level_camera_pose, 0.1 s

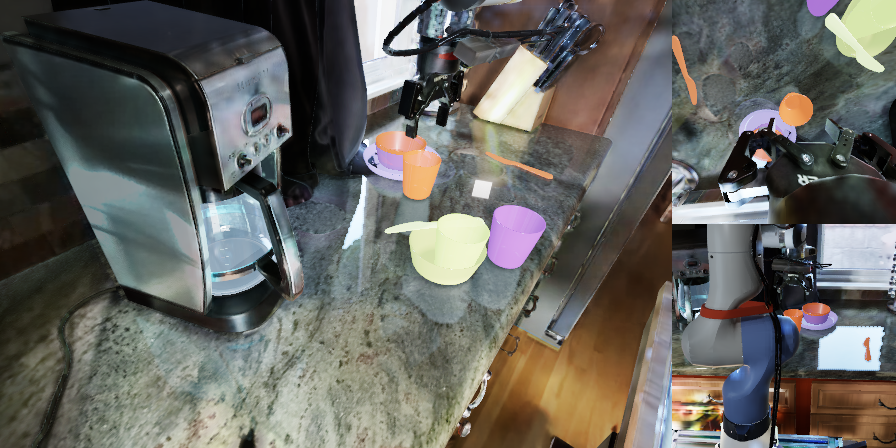R 178 281 677, 0 100 0, -76 0 -65, 88. Camera 422, 1 60 80, 100 -1 0
R544570419500600500424500435088

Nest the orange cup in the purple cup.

R544580421500600500424500435088
